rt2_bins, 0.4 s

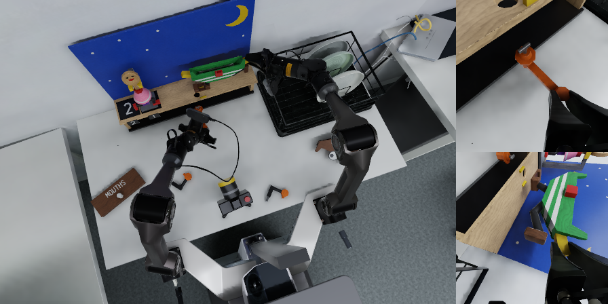R 529 -169 260, 66 70 -27, 4 33 94, 16. L 416 43 65, 43 -40 -81, -68 -74 0, 20. Camera 23 72 1080, 26 -8 -96, -32 -95 0

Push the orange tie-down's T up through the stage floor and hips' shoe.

0 129 139 117 125 126 137 255 136 127 129 129 128 128 255
